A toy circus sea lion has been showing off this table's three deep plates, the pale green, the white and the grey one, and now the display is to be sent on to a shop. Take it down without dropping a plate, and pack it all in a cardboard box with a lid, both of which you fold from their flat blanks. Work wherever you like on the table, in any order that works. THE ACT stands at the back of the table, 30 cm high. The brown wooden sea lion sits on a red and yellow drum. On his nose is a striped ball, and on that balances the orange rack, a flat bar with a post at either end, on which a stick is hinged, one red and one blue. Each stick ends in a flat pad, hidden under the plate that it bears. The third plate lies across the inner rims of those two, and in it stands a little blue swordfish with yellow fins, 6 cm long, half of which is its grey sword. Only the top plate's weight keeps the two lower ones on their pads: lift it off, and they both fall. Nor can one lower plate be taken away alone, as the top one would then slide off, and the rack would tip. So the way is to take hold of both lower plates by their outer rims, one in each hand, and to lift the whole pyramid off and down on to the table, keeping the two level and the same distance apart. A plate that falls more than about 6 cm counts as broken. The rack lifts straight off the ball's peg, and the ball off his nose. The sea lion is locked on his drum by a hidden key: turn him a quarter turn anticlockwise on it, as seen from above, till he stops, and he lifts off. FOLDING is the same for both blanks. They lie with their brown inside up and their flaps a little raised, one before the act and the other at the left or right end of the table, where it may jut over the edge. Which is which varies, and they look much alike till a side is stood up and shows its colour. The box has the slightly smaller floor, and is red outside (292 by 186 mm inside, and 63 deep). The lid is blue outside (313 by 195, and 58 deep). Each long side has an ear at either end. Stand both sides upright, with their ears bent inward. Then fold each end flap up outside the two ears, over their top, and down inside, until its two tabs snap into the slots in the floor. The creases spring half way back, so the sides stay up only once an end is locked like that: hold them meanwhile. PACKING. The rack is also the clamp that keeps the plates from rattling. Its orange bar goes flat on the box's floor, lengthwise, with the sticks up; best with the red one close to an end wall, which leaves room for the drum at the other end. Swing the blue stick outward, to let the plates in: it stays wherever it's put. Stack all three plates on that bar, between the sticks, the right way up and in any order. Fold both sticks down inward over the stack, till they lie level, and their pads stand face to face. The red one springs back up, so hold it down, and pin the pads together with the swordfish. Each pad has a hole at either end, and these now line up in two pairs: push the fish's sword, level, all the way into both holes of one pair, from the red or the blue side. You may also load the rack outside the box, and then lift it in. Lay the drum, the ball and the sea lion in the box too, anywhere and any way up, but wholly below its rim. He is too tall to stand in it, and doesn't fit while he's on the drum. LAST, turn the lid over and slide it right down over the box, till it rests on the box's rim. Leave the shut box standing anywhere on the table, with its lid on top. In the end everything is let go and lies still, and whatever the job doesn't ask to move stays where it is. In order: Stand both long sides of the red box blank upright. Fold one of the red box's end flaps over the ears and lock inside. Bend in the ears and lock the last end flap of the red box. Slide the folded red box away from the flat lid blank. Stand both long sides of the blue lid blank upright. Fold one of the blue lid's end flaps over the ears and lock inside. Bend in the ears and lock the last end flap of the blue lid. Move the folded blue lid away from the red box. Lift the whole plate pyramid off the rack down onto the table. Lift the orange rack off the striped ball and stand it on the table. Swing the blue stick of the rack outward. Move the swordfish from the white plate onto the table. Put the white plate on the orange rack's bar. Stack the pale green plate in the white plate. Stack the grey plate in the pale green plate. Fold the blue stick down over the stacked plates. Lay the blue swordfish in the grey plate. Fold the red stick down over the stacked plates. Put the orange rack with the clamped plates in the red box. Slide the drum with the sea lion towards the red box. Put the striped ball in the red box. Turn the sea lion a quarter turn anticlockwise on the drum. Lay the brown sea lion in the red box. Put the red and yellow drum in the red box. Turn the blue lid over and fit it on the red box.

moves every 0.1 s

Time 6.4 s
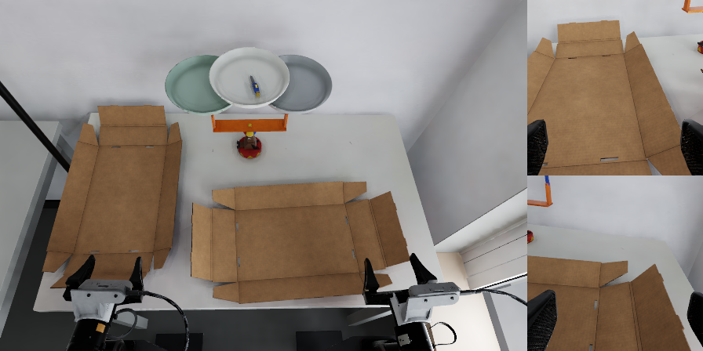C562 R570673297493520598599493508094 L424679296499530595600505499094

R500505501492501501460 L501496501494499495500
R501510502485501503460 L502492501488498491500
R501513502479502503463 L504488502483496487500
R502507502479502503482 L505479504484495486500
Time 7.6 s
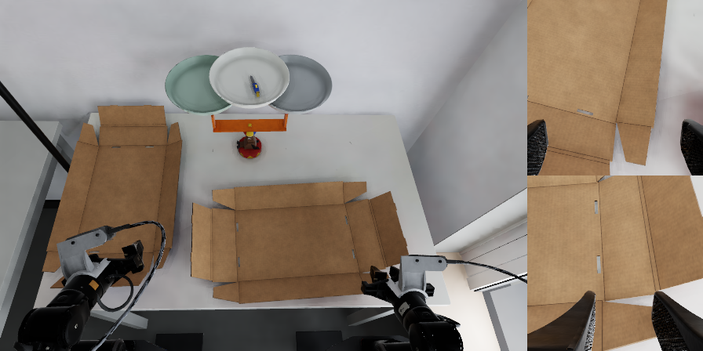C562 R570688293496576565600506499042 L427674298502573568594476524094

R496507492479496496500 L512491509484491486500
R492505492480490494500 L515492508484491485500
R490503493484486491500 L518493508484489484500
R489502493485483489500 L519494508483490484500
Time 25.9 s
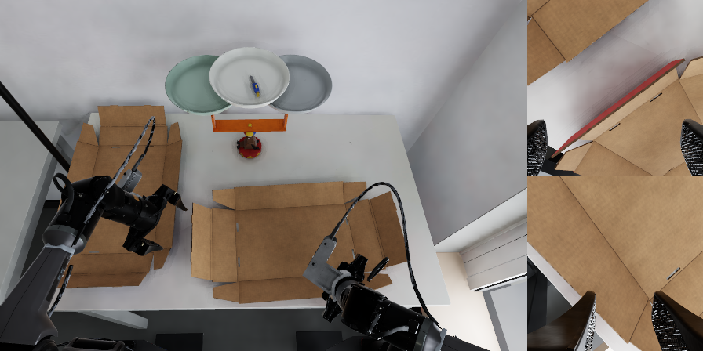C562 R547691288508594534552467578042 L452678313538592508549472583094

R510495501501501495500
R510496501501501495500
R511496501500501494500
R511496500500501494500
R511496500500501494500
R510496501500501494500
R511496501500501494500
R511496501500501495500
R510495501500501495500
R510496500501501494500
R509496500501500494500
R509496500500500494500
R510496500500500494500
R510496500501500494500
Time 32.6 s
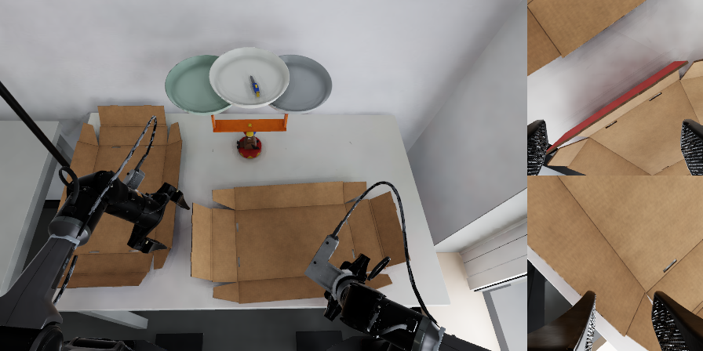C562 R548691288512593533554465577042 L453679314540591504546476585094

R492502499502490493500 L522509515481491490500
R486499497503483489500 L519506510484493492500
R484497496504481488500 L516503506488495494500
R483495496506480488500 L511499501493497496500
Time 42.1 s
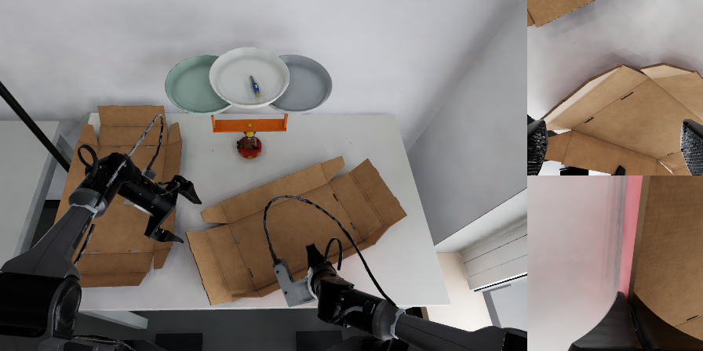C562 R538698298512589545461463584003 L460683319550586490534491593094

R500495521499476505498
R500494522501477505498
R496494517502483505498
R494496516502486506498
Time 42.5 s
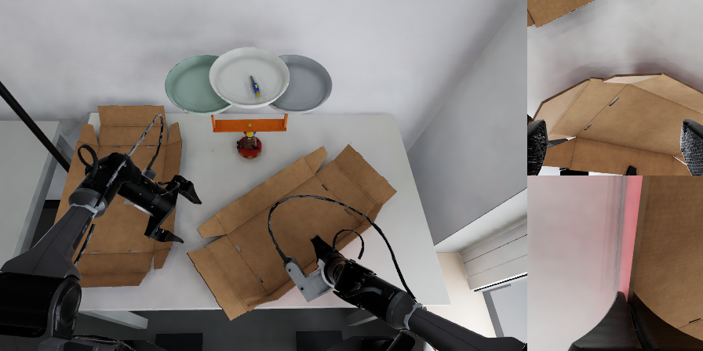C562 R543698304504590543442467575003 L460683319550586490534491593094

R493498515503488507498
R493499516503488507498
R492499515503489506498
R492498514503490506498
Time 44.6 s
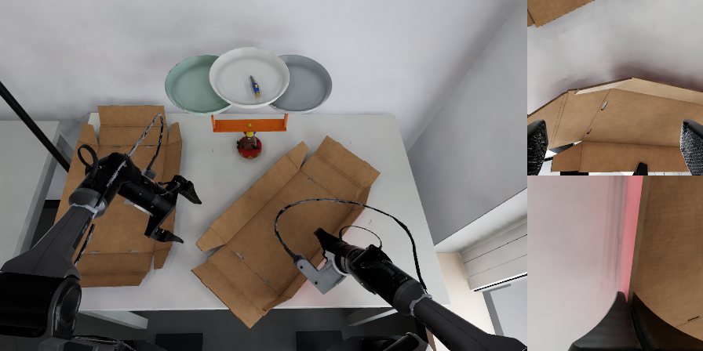C562 R545699310493590543430465562003 L460683319550586490534491593094

R494499506502500504498
R495499504501500503498
R495499504501501503498
R495499503501501503498
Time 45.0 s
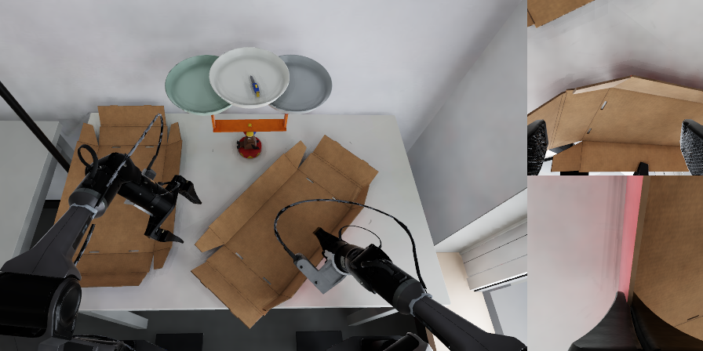C562 R544699311492590543430464562003 L460683319550586490534491593094

R495499503501501503498
R495499503501501503498
R495499503501501503498
R495499503501501503498
R495499503501501503498
R495499503501501503498
R495499503501501503498
R495499503501501503498 L498515500499500500500
R495499503501501503498 L496529500497501500500
R495499503501501503498 L495540500496501500500
R495499503501501503498 L494548500496501500500
R495499503501501503498 L494549498496501500500
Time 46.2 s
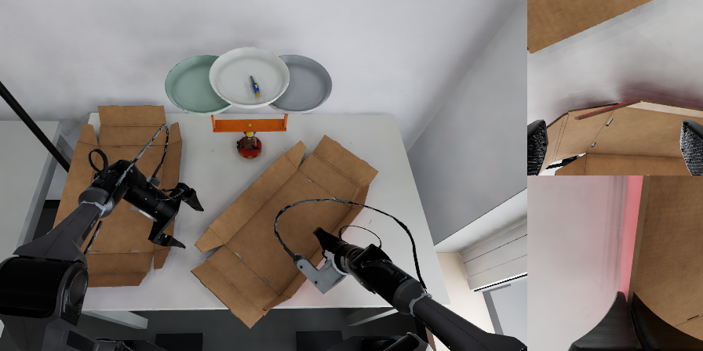C562 R544699311492590543430464562003 L460693318551585486536494593094

R495499503501501503498 L494540498497500500500
R495499503501501503498 L494531498497500500500
R495499503501501503498 L494525498
R495499503501501503498 L497523495
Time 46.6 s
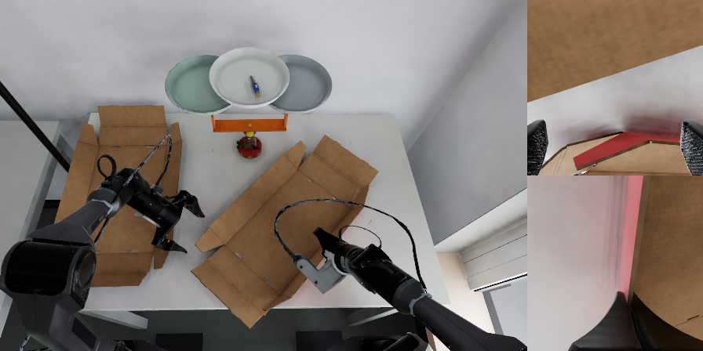C562 R544699311492590543430464562003 L459702318551584484536496593094

R495499503501501503498 L500521492
R495499503501501503498 L502520490
R495499503501501503498 L503519490
R495500505501502503498 L506513489
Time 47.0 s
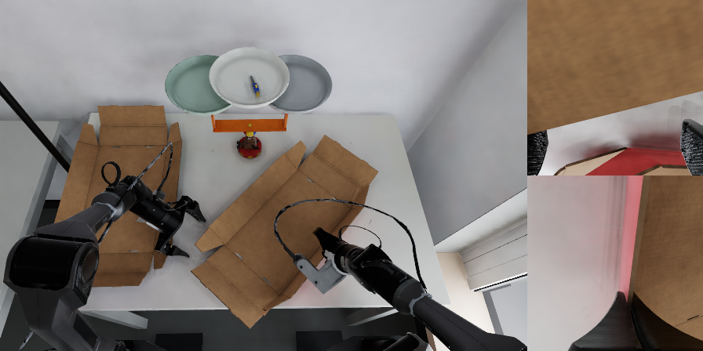C562 R544699311492590543430464562003 L460707316551584485535495594094

R494502506501502503498 L507507490500501500500
R494501506501502503498 L508504489
R494500506501502504498 L508503489501501499500
R494499505501501503498 L508501489505501498500
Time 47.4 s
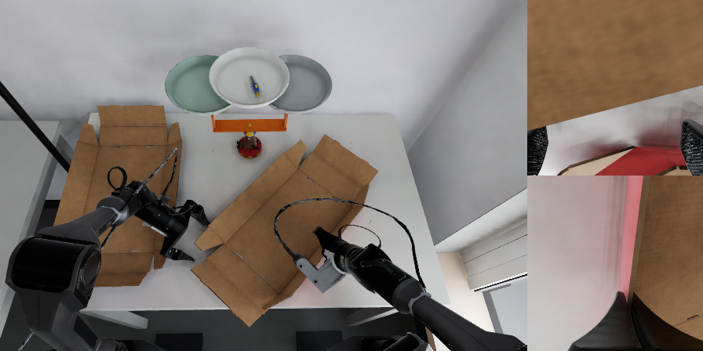C562 R544699311492590544430464562003 L463708315552584485535495594094

R494499504501501503498 L508500489508500496500
R494499504501501503498 L508499489510500495500
R494499504501501503498 L509499488510500495500
R494499504501501503498 L510499486510501495500
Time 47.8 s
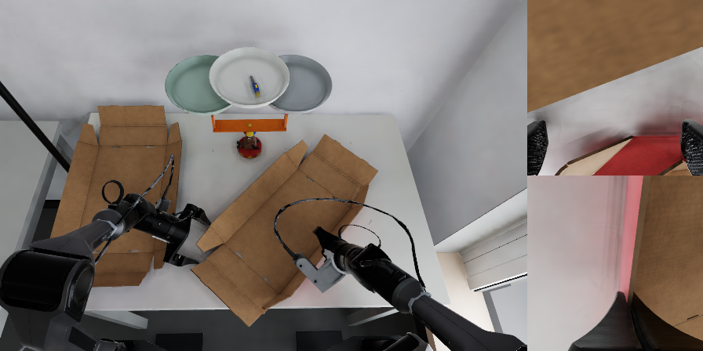C562 R544699311492590544430464562003 L466707313557582498531481593094

R495499504501501503498 L511499484510501495500
R494499504501501503498 L511500482509501495500
R494499504501501503498 L511500482509502495500
R494499504501501503498 L508502485506502497500
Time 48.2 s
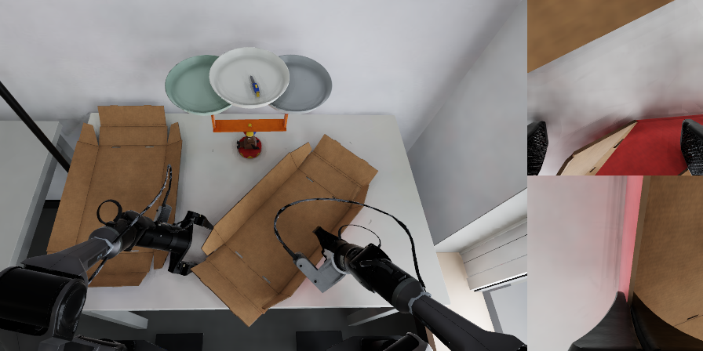C562 R544699311492590544430464562003 L469706310561579507527470591094

R495499504501501503498 L507501488504502498500
R494499504501501503498 L507502489503501499500
R494499504501501503498 L507502488502501499500
R495499504501501503498 L508502488502501499500
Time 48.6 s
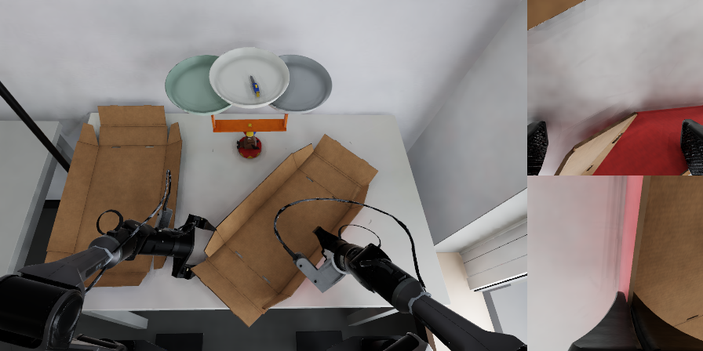C562 R544699311492590544430464562003 L471705309562577514524464590094

R495499504501501503498 L508502487502501499500
R495499504501501503498 L508503487502501499500
R494499504501502504498 L506503489
R494499504501501504498 L504504490500503500500
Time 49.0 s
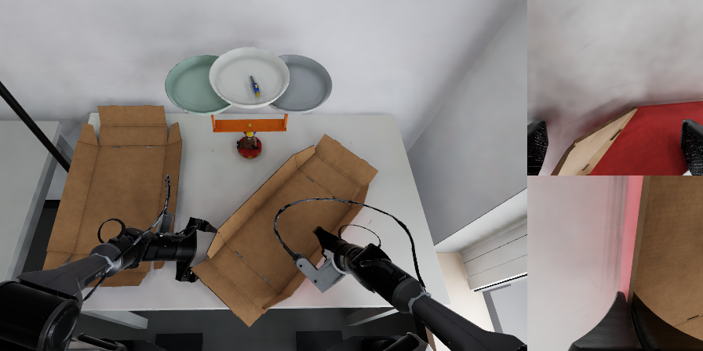C562 R544699311492590544430464562003 L473705308562576519520461590094

R495499504501501503498 L503504490499504501500
R495499504501501503498 L502504490499505501500
R495499504501501503498 L502504490499505500500
R494499504501502503498 L502504490499505500500
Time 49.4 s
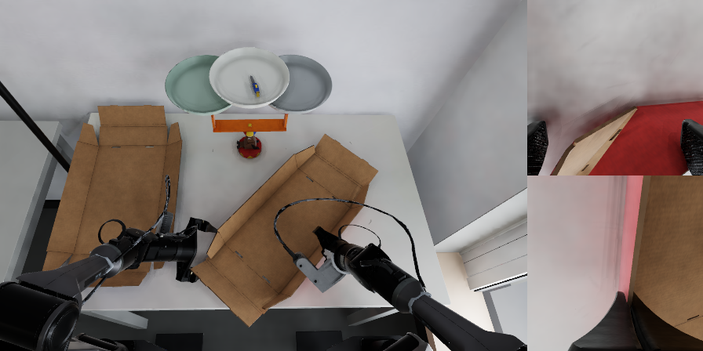C562 R544699311492590544430464562003 L473705308562576519520461590094

R494499504501502503498 L502504490499505500500
R494499503501501504498 L502504490498505500500
R495499504501502504498 L502504490498505500500
R495499504501501503498 L502504490498505500500
R495499504501501503498 L502504490498505500500
R494499504501501504498 L502504490498505500500
R494499504501501504498 L502504490498505500500
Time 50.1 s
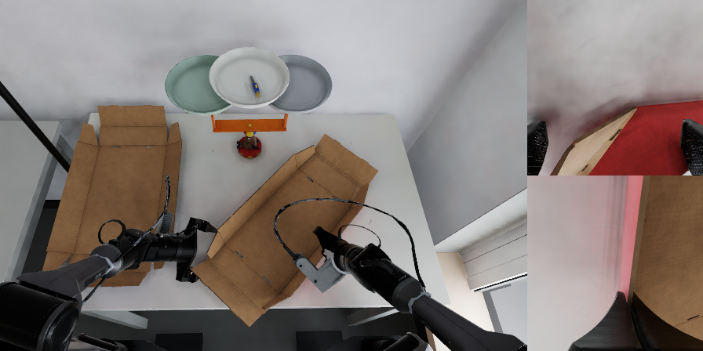C562 R544699311492590544430464562003 L473705308562576519520461590094

R495499504501501503498 L504503494498505500500
R495499503501501503498 L507503499498504500500
R494499503501502503498 L509500503494502501500
R494499504500502502498 L511498504490501501500
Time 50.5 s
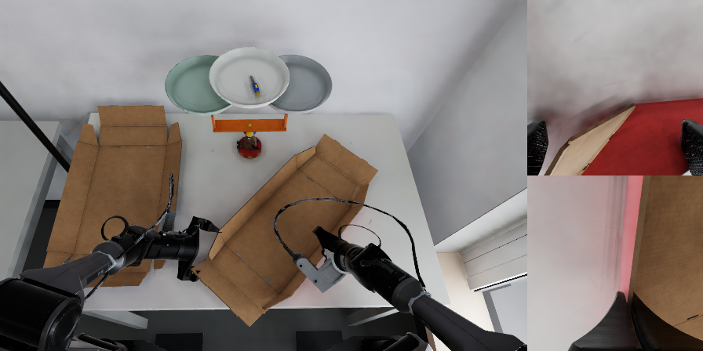C562 R544699312492590544430464561003 L474705309562577516523463590094

R494499504 L510496506486499501500
R495499504499502502498 L510495506485498501500
R495499504 L510494506484497501500
R494499504499502501498 L511493506485497500500
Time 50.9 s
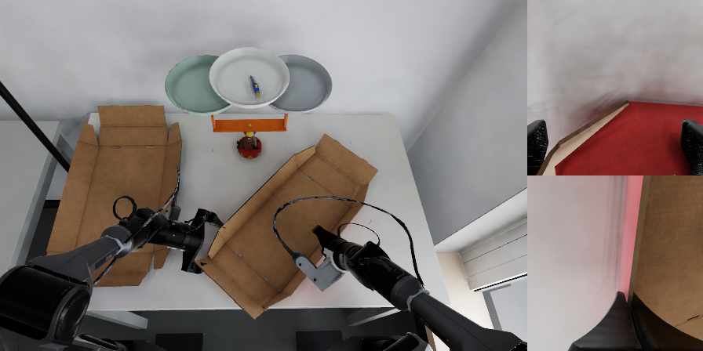C562 R544699312493590543430465562003 L476704311560580505521478595094

R493499503497502500498 L511493505487494499500
R493498504496502498498 L512494505490492499500
R492498504494501497498 L513494504491490498500
R491499503494502496498 L515493505492489497500
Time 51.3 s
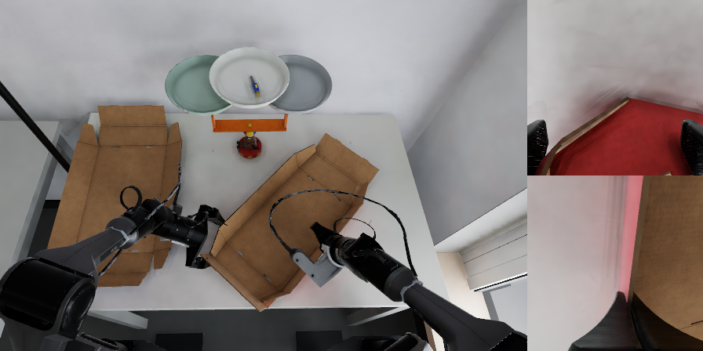C562 R544699313499592538428473564003 L478703312559580501516488598094

R491500502494502496498 L517492505491487496500
R490501502494502496498 L518491506491487496500
R489501501493502496498 L520492507492488496500
R487501501492502496498 L521493509494490496500
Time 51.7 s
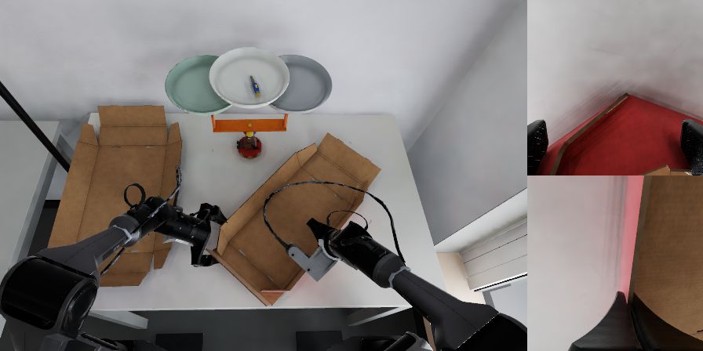C562 R545699314509595531426485566003 L480702313560580500507494600094

R486501501492502497498 L522495509496491496500
R485501501493501497498 L523496509496491497500
R484501501493501497498 L523496510497491497500
R483501501493501497498 L520495511498492498500
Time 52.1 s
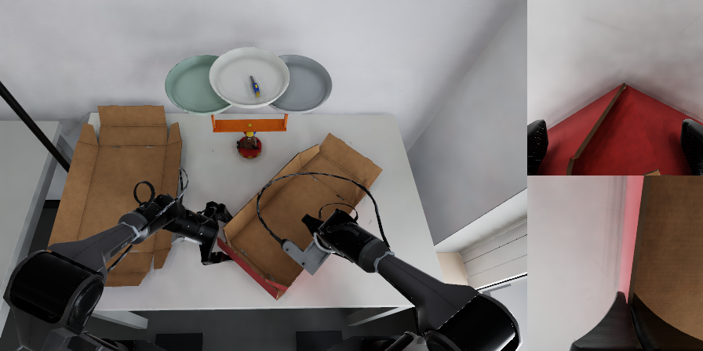C562 R544698315518596523425498567003 L485702314561579500500499600094

R484501500495501500498 L515497511500496505500
R486501499498501502498 L511498512501499511500
R486501499499501504498 L507499512502502517500
R486501498500501505498 L505500511502503519500
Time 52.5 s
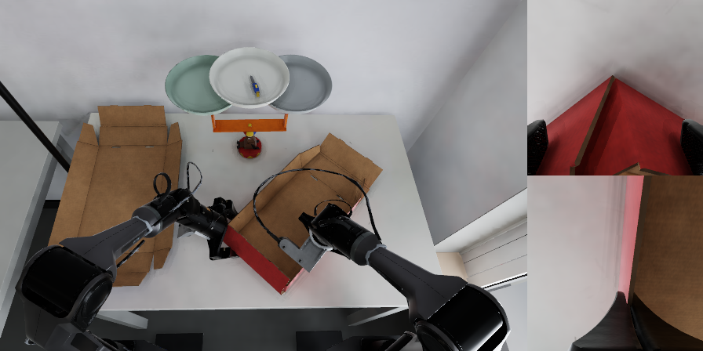C562 R544698316522596520426503567003 L487702316550587499501501600094

R487501498500501505498 L504500510502504519500
R487501498500501505498 L503500510503504519500
R487501498500501505498 L502501510504504516500
R487501498500501505498 L502502511505504513500
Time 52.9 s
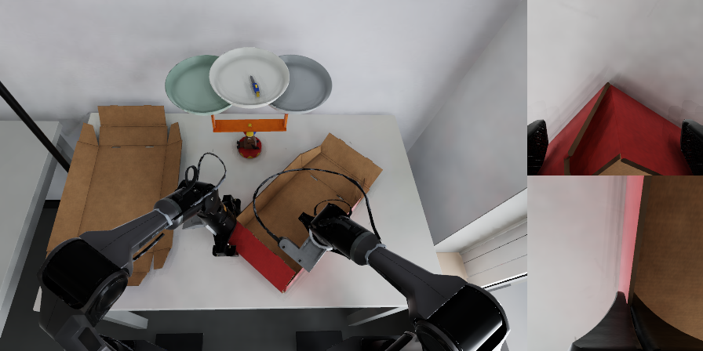C562 R544698316522596520426503567003 L487703317530595494508504600094

R487501498500501505498 L502503512506505510500
R487501498500501505498 L502504513506506509500
R487501498500501505498 L501504513506506508500
R487501498500501505498 L501504513506506508500
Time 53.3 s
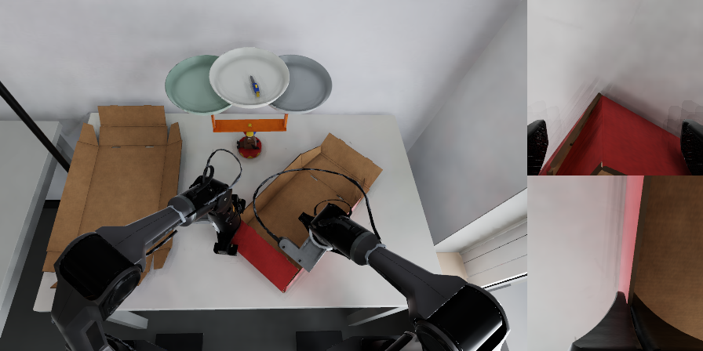C562 R544698316522596520426503567003 L487706318518598493515504599094

R487501498500501505498 L500503513507506508500
R487501498500501505498 L500503512507506508500
R487501498500501505498 L502501511506504505500
R487501498500501505498 L503499509505502502500
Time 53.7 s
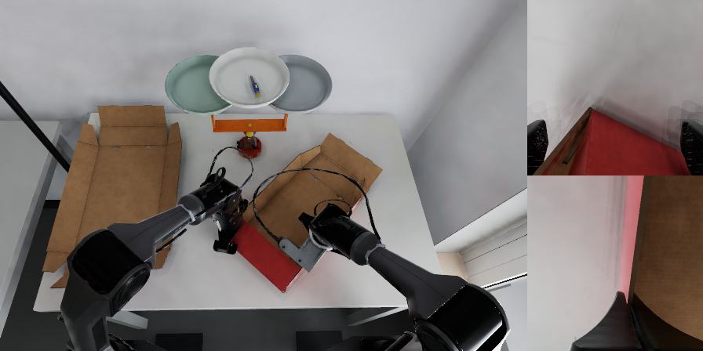C562 R544698316522596520426503567003 L486707319509599494520504598094

R487501498500501505498 L504498508505501500500
R487501498500501505498 L504497508505501499500
R487501498500501505498 L504497508505501499500
R487501498500501505498 L504497508505501499500
R487501498500501505498 L504497508505501499500
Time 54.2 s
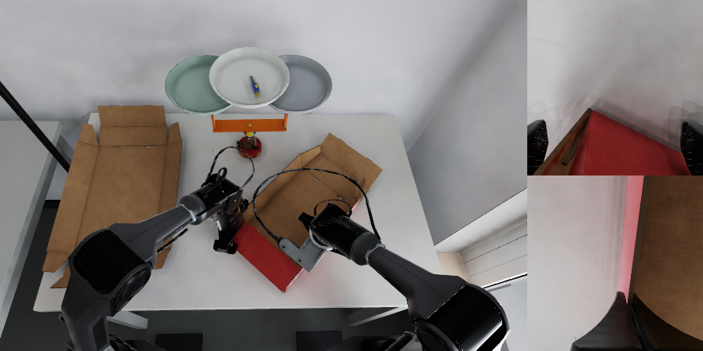C562 R544698316522596520426503567003 L486707319508599494521504598094

R487501498500501505498 L504497507505500499500
R487501498500501505498 L505497507505500498500
R487501498500501505498 L504497508504500498500
R487501498500501505498 L504498508504501498500
R487501498500501505498 L504497507505501498500
R487501498500501505498 L505497507505500498500
R487501498500501505498 L507497507504500498500
R487501498500501505498 L510497507504501498500
